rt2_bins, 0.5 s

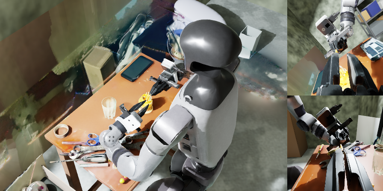R 201 -52 131, 0 100 8, 100 0 -1, 2. L 192 2 128, -12 -98 13, -77 1 -64, 12. Camera -278 606 1049, 41 -52 -75, -79 -61 -1

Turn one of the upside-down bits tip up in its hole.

0 126 129 128 143 127 130 255 128 123 128 128 128 128 219
